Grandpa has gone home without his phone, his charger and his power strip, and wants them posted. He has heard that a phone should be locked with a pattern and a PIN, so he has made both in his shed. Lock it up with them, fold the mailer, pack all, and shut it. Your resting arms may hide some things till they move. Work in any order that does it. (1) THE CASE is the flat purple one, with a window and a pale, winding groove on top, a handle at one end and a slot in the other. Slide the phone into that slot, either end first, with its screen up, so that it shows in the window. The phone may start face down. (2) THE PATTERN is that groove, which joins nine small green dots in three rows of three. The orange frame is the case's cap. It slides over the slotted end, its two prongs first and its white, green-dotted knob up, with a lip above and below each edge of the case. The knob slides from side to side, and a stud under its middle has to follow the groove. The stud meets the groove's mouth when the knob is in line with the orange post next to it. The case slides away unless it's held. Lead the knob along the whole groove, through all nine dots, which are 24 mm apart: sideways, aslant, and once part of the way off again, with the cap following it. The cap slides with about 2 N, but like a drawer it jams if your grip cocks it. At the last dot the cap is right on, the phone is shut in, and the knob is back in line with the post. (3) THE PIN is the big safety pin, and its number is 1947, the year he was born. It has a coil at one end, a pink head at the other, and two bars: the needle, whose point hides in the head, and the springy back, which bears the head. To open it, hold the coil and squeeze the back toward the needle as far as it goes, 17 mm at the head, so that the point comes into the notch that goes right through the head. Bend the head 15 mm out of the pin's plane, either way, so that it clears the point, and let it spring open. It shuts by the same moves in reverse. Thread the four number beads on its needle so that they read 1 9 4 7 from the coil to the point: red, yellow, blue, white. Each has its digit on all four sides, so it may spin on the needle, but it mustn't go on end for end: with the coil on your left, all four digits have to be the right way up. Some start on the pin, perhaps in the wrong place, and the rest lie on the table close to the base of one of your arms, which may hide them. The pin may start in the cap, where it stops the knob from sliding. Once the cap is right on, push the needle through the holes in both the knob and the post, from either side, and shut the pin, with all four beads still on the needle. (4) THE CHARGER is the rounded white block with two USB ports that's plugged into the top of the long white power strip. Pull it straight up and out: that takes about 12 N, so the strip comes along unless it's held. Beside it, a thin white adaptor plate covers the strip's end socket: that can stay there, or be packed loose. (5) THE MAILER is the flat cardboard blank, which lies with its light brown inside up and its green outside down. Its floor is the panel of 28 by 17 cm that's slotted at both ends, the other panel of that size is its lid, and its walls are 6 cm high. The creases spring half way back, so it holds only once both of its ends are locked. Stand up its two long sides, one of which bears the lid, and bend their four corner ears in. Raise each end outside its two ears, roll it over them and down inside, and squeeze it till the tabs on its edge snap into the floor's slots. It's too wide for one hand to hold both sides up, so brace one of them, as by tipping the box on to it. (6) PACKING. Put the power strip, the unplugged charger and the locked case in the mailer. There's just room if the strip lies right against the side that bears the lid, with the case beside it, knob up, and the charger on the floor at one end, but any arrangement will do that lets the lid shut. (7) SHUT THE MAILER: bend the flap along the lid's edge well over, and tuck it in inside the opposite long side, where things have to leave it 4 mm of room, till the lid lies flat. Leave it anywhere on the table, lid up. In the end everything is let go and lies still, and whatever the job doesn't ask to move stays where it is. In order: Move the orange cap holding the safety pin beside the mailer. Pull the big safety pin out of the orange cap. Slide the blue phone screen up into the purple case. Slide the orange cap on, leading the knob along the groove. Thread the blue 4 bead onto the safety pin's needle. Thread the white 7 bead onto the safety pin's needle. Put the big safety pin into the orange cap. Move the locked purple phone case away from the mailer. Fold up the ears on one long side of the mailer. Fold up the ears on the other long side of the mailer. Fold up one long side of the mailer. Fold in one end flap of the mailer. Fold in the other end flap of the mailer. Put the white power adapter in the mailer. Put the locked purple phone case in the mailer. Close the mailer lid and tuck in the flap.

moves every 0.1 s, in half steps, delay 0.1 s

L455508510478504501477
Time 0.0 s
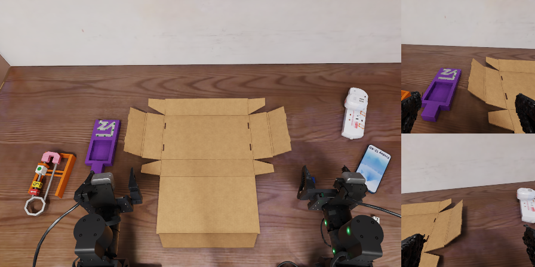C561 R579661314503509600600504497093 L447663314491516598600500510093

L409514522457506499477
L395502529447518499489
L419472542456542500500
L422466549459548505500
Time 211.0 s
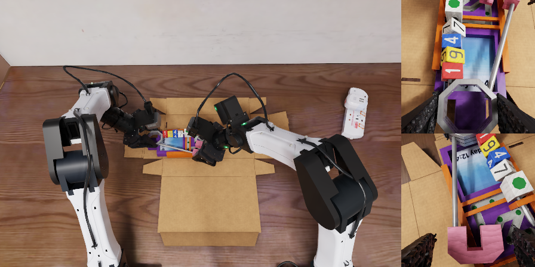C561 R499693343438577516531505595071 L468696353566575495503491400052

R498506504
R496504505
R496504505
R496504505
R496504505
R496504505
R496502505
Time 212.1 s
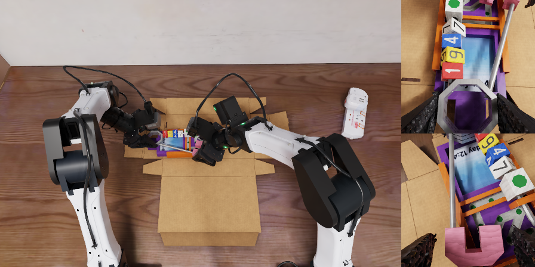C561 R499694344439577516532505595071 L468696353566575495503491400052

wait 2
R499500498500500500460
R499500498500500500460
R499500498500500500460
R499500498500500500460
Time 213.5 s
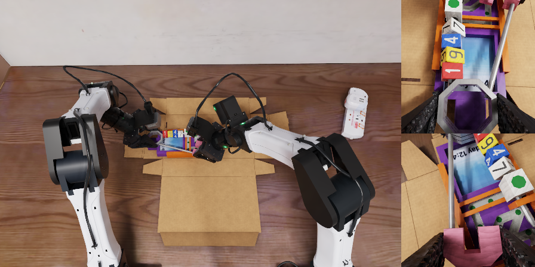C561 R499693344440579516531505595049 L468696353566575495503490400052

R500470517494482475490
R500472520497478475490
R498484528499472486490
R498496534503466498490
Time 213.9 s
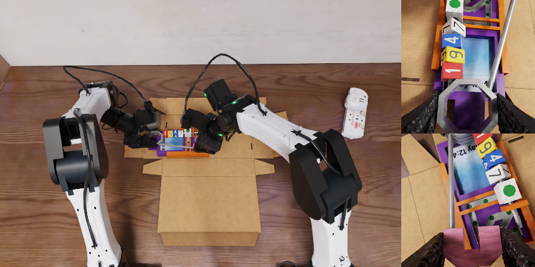C561 R499688347453588507525506597049 L469695353566575495504489401052

R498506538504460505490
R498508541503458508490
R495506538503460508490
R495506534504464509490
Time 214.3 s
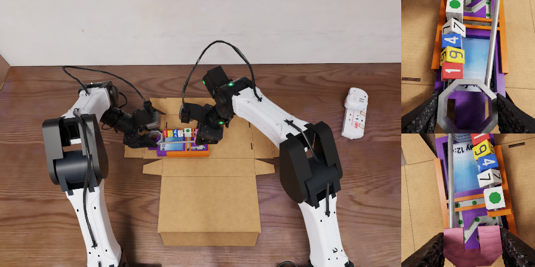C561 R499688353453588497507506600049 L468695353567574495504490401052

R494506529504468509490
R494504519504478509490
R493504515501480509490
R495502514500480507490
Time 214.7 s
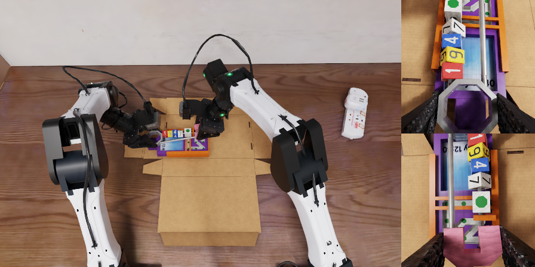C561 R499689356453588493496505600049 L468696353566575495503491400052

R496502518500480507490
R496504518501480509490
R495504514501482509490
R496504508501486509490
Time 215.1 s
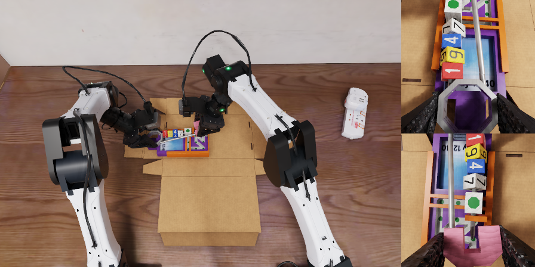C561 R499689359454588489488506599049 L468695353566575495503491400052

R498502504500490507490
R498502504500492507490
R497502502500492507490
R498502501501492509490
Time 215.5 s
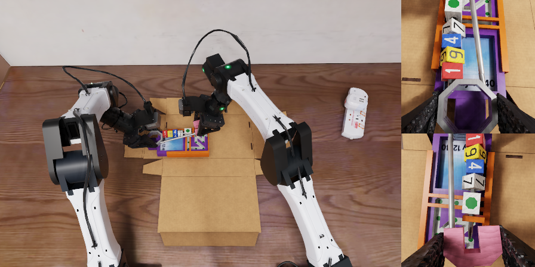C561 R499689359454588488487506599049 L468696353566575495503491400052

R498502501501492509490
R498502501500492507490
R500510500499492516490
R500518500499494523490
R500520497497494527490
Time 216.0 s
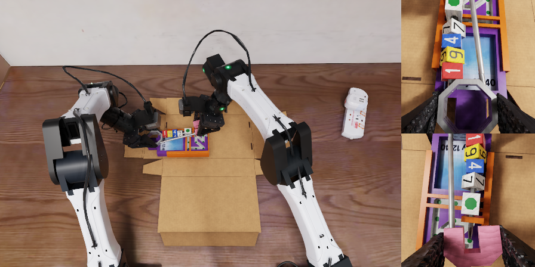C561 R499692360450585487486506599049 L468696353566575495504491400052

R501506494499494518490
R499500496501496514490
R499502496500496517490
R499504496500496520490
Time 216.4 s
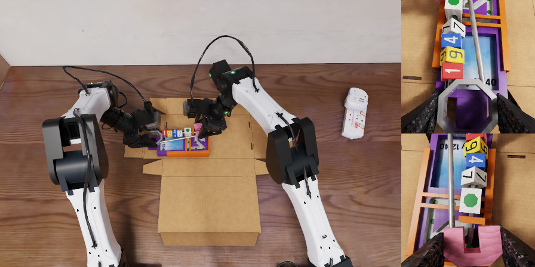C561 R499695359443581486485507599049 L468696353566575495504491401052

R501504494500496520490
R501500494502496516490
R501500494499496513490
R501500494499494513490
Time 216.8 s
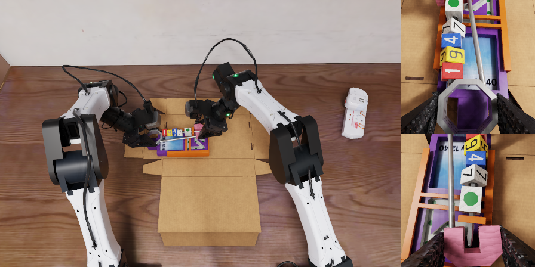C561 R499695360440579487486506599049 L468695353565575496503492400052

R501500494498494511490 L503502498
R501500494498494511490 L503502498
R499500496498494511490
R499500496498494511490
R499500496499494513490 L503502498
R499500496499494513490 L503502498
R501500494498494511490
R501500494498494511490
R499500496500494510490
R499500496498494511490
R499500496498494511490
R499500496500494510490
R499500496501494512490
R499500496498494511490
R501496494500496507490
R500490493501496502490
R501490492
R501492492502500503490
R501492492
R500492490
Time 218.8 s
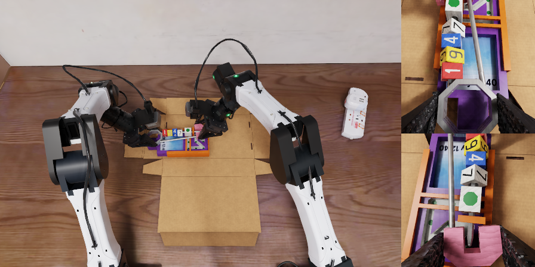C561 R499695359440579487487506599049 L468695353565576496503492400052

R500492493
R500492493
R500492493
R500492493
R500492493
R500492493
R500486493500496500490
R498482494501496494490
R498484497503496498490
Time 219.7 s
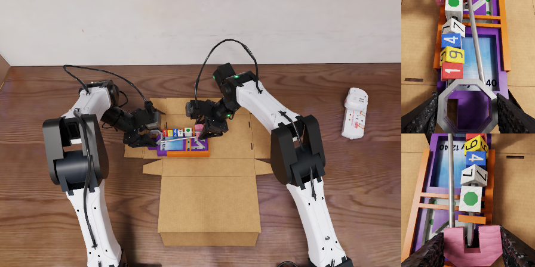C561 R500694359442580487487507599049 L469695353566575495502491400052

R493492500504498505490 L494500505
R492498499503496510490 L491502504
R490502497501498512490 L492502503
R493500498501498512490 L494500505
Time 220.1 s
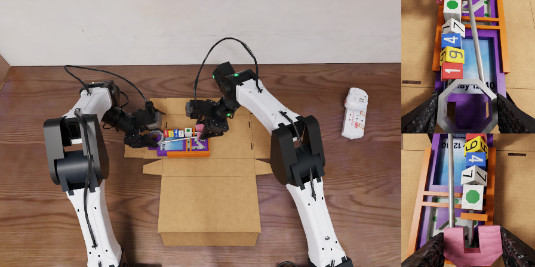C561 R500695359442580487487506599049 L469696353565576495502491400052

R495496496500498510490 L497500502
R498494497500498507490
R498494497500498507490
R498492497500498507490
R498494497500498507490
R498492497501498509490
R498494497500498507490
R498492497500498507490
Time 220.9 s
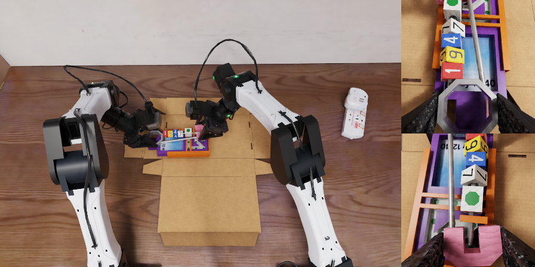C561 R500695359441580487487506599049 L468696353565576495502492400052

R498492497500498507490
R498492497500498507490
R498490494502498506490
R497488492502500503490
R499490488501504504490
R499490486501506504490
R500490483498508504490
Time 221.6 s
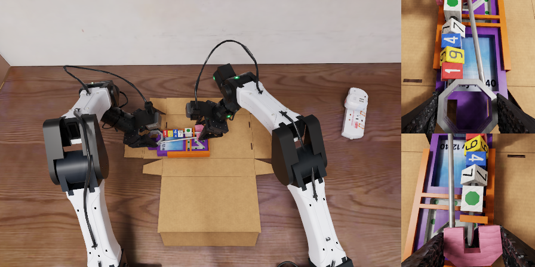C561 R500695359440579489488505599049 L468696353566575496501493400052

R499490481498508504490 L498500501496496498490
R499492481498510504490 L497500500496496501490
R497492480498510504490
R497492480497510502490 L497500500496494501490
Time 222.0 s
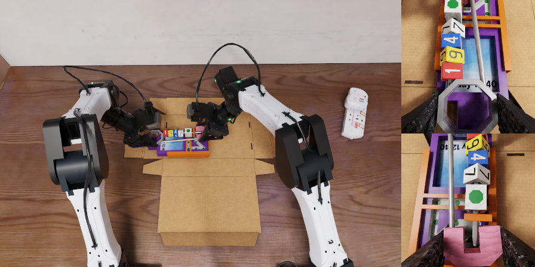C561 R500695357439579493492503600049 L469695353566575496500495400052

R497492480495510504490 L497500500493494500490
R497490480494510502490 L497500500493492500490
R497490480492510503490 L497500500492490499490
R497490482492508503490 L497500500490490500490
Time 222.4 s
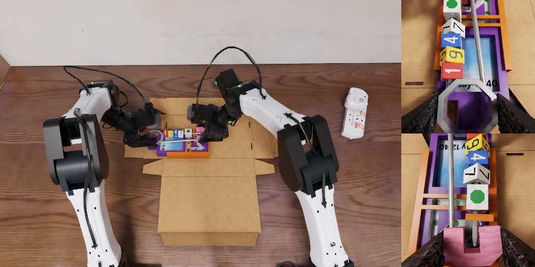C561 R500695357439579495495502600049 L469696353566575496498496400052

R497490482491508501490 L497500500490488500490
R497490482491508501490 L497500500490488500490
R497490482491508501490 L497500500490488500490
R497490482491508501490 L497500500490488500490
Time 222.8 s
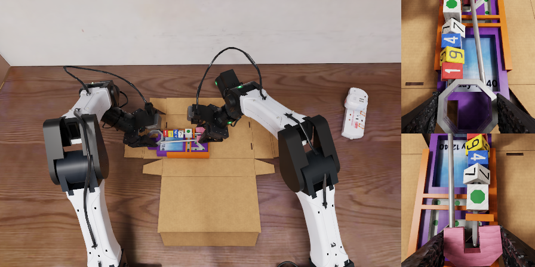C561 R500695356439579496495501600049 L469696353566575496498497400052

R497490482491508501490 L497500500490488500490
R498490484491506501490 L497500500490488500490
R497490482491506501490 L497500500490488500490
R497490485491506501490 L497500500490488500490
R497490485491506501490 L497500500490488500490
R496488488493502500490 L497500500490488500490
R495484494492498499490 L497500500490488500490
R495482496493498498490 L498500501490488500490
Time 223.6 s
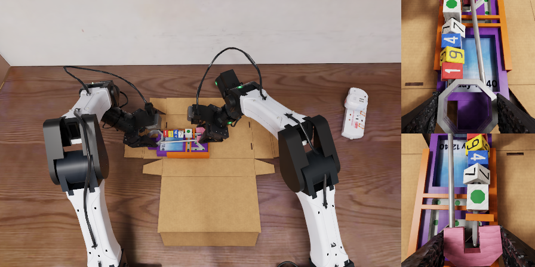C561 R501695356440580494494503600049 L469696352567574495498495400052

R491482501496500498490 L495500506492490503490
R490484497499502498490 L493500508495492504490
R487486502504498499490 L491500509
R488486504507496500490 L491500509507504502490
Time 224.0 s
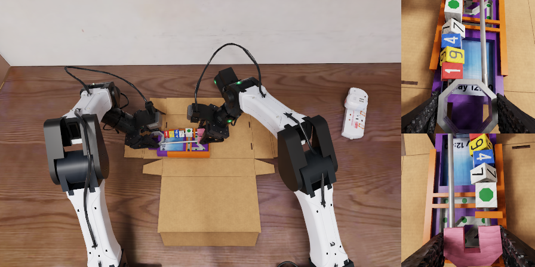C561 R501694355442581491498509600049 L470696352567574494505488401052

R488484504509498499490 L491500509507504502490
R488486501508498501490 L491500509507504502490
R488486501508500501490 L491500509507504502490
R488486501507500500490 L491500509507504502490
R490486500507500500490 L491500509507504502490
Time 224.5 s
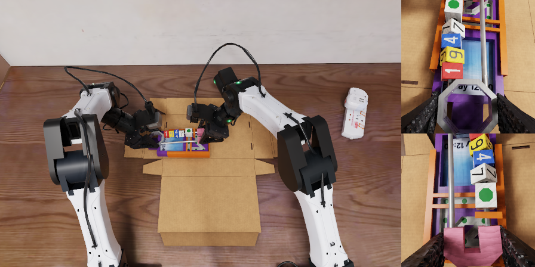C561 R501694355443581492498509600049 L469696352567574495505489401052

R492486499507500500490 L493500508507504502490
R493486500507500500490 L495498506507504502490
R493486500507498500490 L496498508507504502490
R494486499507498500490 L496498508505504504490
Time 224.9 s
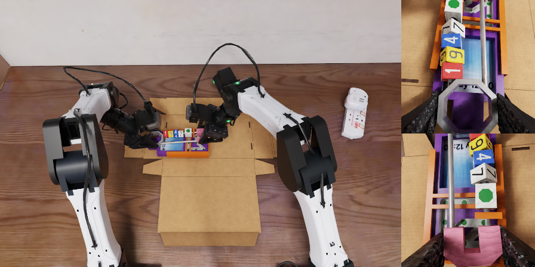C561 R500694355443582492498508600049 L469696352567574495504489401052

R494486499507500500490 L496498508505504504490
R494486499507498500490 L496498508507504502490
R494486499506498501490 L496498508507504502490
R494486499506498501490 L498498507505504504490
R494486499507500500490 L498498507505504504490
R494486499507498500490 L498498507507504502490
R494486499506498501490 L498500507505504504490
R494486499506498501490 L498498507505504504490
R494486499507498500490 L498498507505504504490
R494486499507498500490 L496498508507504502490
R494486499506498501490 L498498507507504502490
R494486499506498501490 L498498507505504504490
R494486499506498501490 L498498507505504504490
R494486499506498501490 L498498507507504502490
R494486499506498501490 L498498507507504502490
R494486499506500501490 L498498507505504504490
R494486499506500501490 L498498507505504504490
R494486499 L498498507505504504490
R494486499 L498498507504504502490
R494486499 L498498507504504502490
R496486498 L499500506
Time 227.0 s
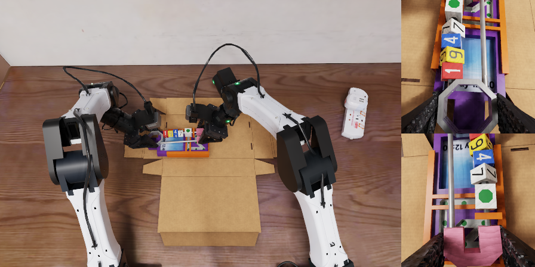C561 R500694355443582493498507600049 L469696353567575495504490401052

R498486497 L498500504
R498488497 L498498504
R496488498
R496488498
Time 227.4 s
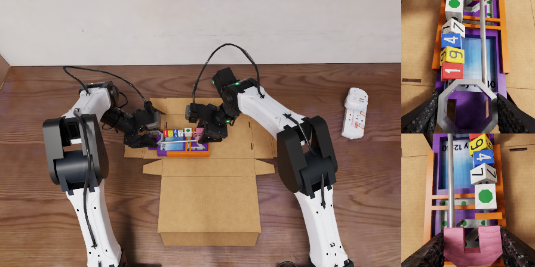C561 R500694355443582493499507600049 L469696353567575495504490401052

R496488498
R499494498501498502522 L500500500500500500519
R500500497498498501522 L502500496497498500519
R500498497498498501518 L502500496500498500517
R508498501 L496504495505506504500
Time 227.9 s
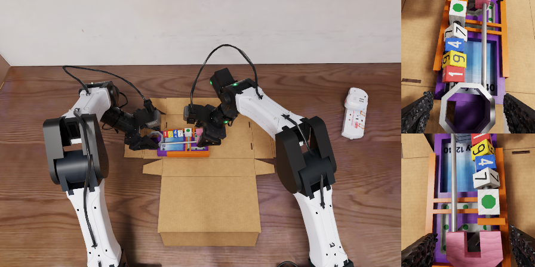C561 R498694354443582493497506600069 L470695353569573495509486401070

R520478507 L495508494508510504500
R526460508 L494508495509512506500
R548438515 L488490494509512506500
R566418523504502505500 L484474495510514507500
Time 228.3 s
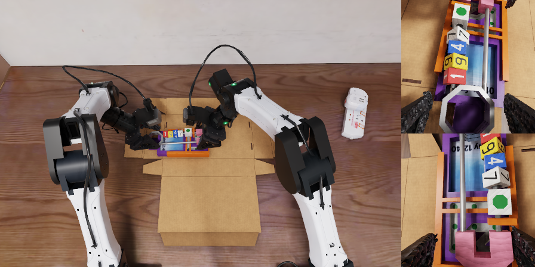C561 R500692351445583489497511599069 L470694352569572494510483402070

R586418526508502507500 L481464501515514507500
R596428529510500510500 L479460508519514509500
R596440524509498509500 L480460507521514509500
R569458514506496508500 L480468507521514509500
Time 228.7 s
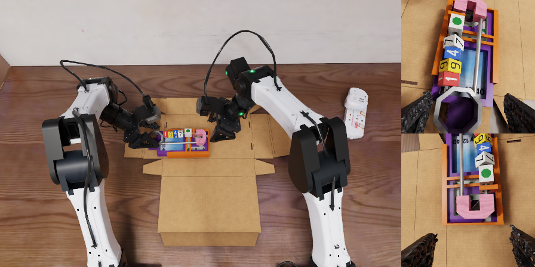C561 R513683354446584491500510599069 L470690352570571492510479403070

R567460513507496510500 L499474508525516517500
R575454512505496511500 L514476512525518524500
R583446509504496509500 L524476512524518530500
R569452517508498511500 L518478511524516527500
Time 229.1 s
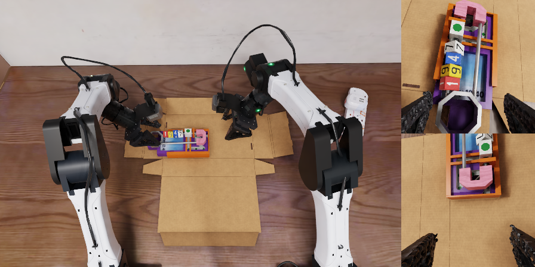C561 R524680353446584489499512599069 L474688352567574491509480402070

R540462518511498512500 L525482517525514534500
R520470510508496511500 L533486518527514540500
R508474504504496509500 L542488517525514544500
R508476504504498509500 L539488513521514542500
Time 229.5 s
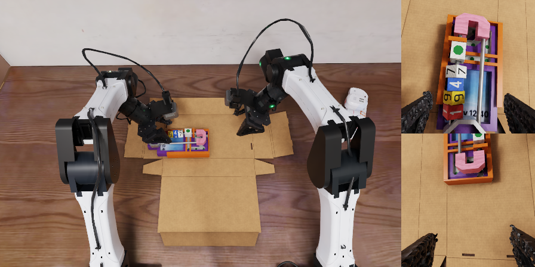C561 R529678355446583492499509600069 L484688354557582492506486401070

R508476507504498509500 L523488518521512539500
R508478504501500509500 L498486524522510531500
R508478504501500509500 L493488525523510528500
R508478507503500508500 L493490525523510525500
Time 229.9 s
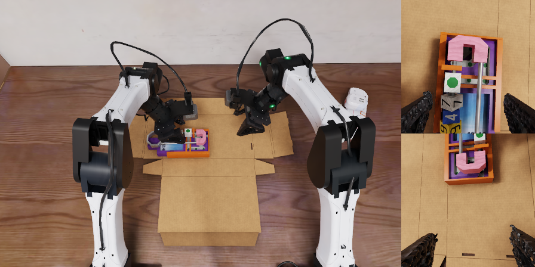C561 R529678355446583492498509600069 L490688354548588491507486401070

R508478507503500508500 L499490523523512525500
R508478507501500509500 L501490522522514524500
R509478506501500509500 L496490522521514522500
R508480504501500509500 L495492524520512520500
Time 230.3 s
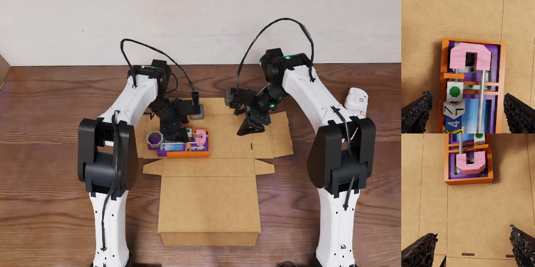C561 R529677355445583492498508600069 L493687355542590493507489401070

R508482504501500509500 L493496520518512521500
R508482504501500509500 L493500518517514520500
R508482504501500509500 L489502515516514518500
R508482504501500509500 L482506513515514517500
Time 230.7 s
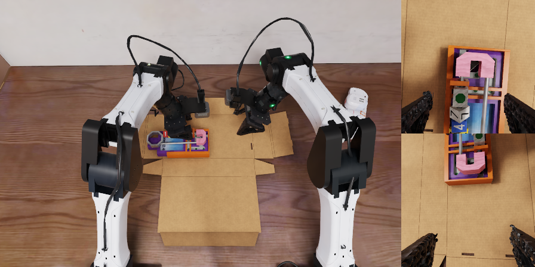C561 R529677355445583492498508600069 L496686356539592496507492401070

R510482503501500509500 L479508513513512515500
R510482503501500509500 L479506513512514513500
R508482501501500509500 L479506513512514513500
R508482501501500509500 L479506513512514513500
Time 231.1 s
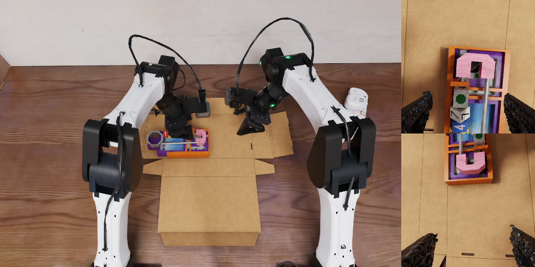C561 R529677355445583492498508600069 L496686356539592496508493401070

R508482501501500509500 L479508513512514513500
R510484503501500509500 L481508511512514513500
R508484501501500509500 L481508511512514513500
R507486502500500507500 L479508513512514513500
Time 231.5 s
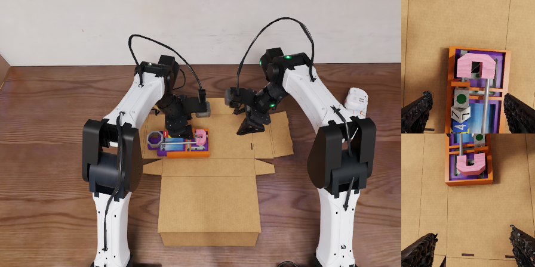C561 R528677355445583492498508600069 L496686356539592496508493401070

R508488501 L480508510512514513500
R508488501 L481508511512514513500
R508488501 L478508511512514513500
R508488501 L480508510512514513500
R508488501 L480508510512514513500
R508488501 L480508510512514513500
R507490502 L480508510512514513500
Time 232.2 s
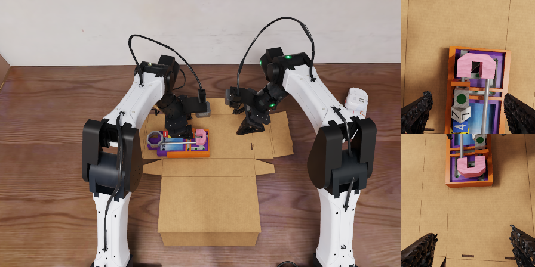C561 R528676355444582492497508600069 L496686356539592496508493401070

R506492505 L480508510512514513500
R502494503 L483506510511514512500
R501494502 L486504508509512509500
R502494503 L492502506506510505500
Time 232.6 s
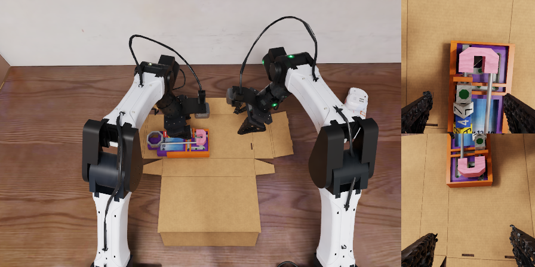C561 R529676355443581492497508600069 L494687357534594497505495400070

R502496503 L495502506505508504500
R501496504 L496502505505508504500
R501496504 L496500505506506501500
R501496504 L498500504506506501500
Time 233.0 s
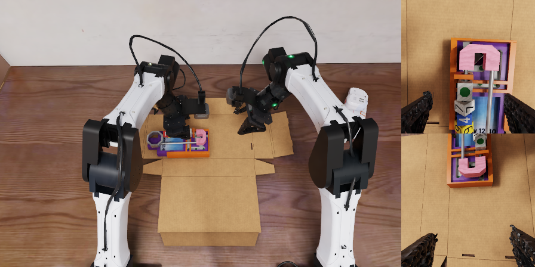C561 R529676355443581492497508600069 L493687357534594498505496400070

R501496504 L498500504504506502500
R501496504 L496500501504506502500
R501496504 L497500502504506502500
R501496504 L495516504504508502468
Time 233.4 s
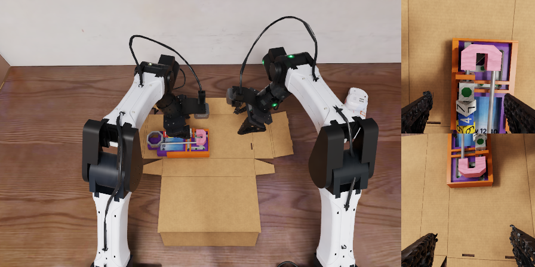C561 R529676355443581492497508600069 L493687357534594498505497400070

R501496504 L492530506503508500468
R501496504 L492532503501508502485
L491542494497506502500
L494546492497506502500
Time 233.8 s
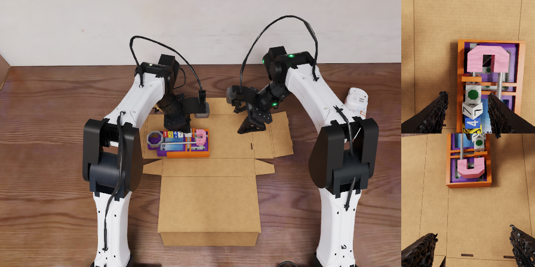C561 R529675356442581492497507600069 L494688359534594501504499400039

L493540490497506502500
L493536490495506504500
L496534491497506502500
L498534494497506502500
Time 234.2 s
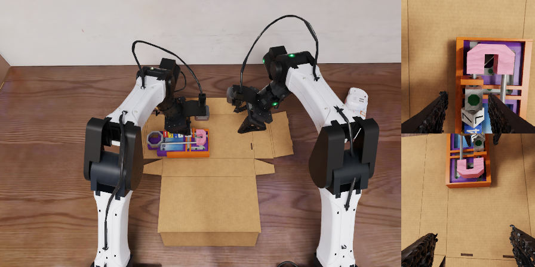C561 R529675356442581493497507600069 L494692359534594500504499400039

L500536490497506502500
L502536489497506502500
L503536488497506502500
L501530487497504502500
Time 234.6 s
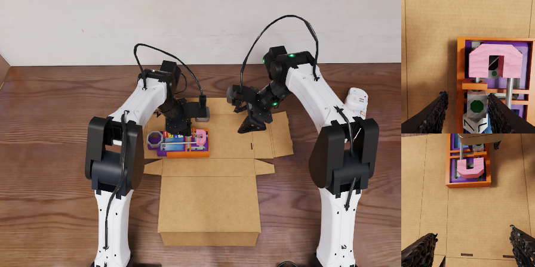C561 R529675356442581493497507600069 L494694360534594501503500400039

L498526487495504504500
L496522488495504504500
L497520490497504502500
L497520490
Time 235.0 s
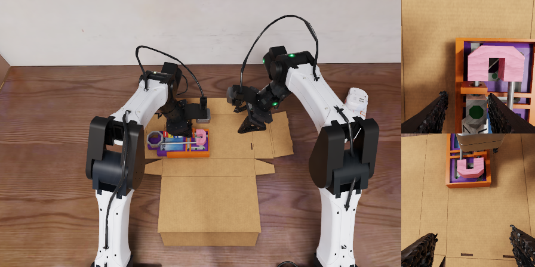C561 R529675356442581493497507600069 L495695359534594501503500400039

L497518490
L497518490
L497518490
L497518490
L497518490
L496516491
L496512495
L498506497
